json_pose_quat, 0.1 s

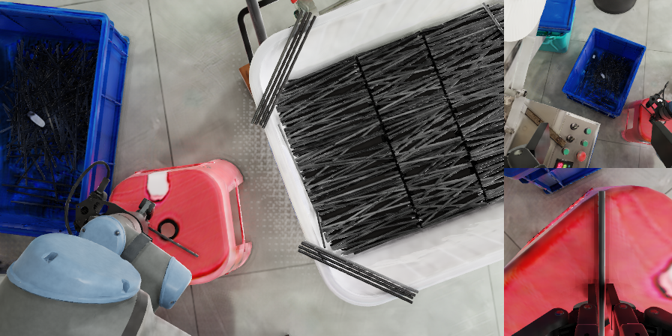R 454 -68 345, 0 0 -100, 64 -77 0, 11. L 381 273 1125, 50 0 -87, -3 -100 -1, 88. Camera 460 -351 1596, 2 2 -100, -34 -94 -2
{"right": {"position": [0.454, -0.068, 0.345], "rotation": [0.001, 0.940, 0.341, -0.002], "gripper": 0.011}, "left": {"position": [0.381, 0.273, 1.125], "rotation": [0.002, -0.966, 0.017, -0.260], "gripper": 0.088}}

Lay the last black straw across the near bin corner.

{"right": {"position": [0.454, -0.068, 0.344], "rotation": [0.001, 0.938, 0.347, -0.002]}}
